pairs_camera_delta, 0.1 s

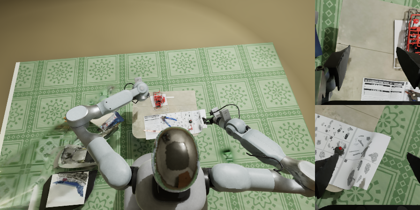R 347 70 1250, -24 -17 96, 90 -40 15, 88. L -112 -54 1320, -5 11 99, 98 -19 7, 61. Camera 1340, -1 -37 -93

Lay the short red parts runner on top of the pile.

done
